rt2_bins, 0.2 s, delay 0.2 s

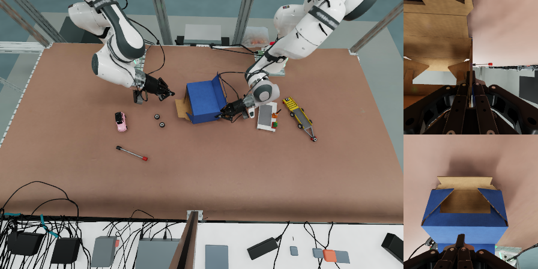R 377 -131 220, -15 63 -77, -97 -23 0, 0. L 430 117 71, 22 -86 -46, 96 27 -4, 4. Camera 839 28 932, -32 0 -95, -2 100 1

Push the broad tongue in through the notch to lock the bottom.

0 129 124 110 131 128 129 255 128 128 128 128 128 128 255
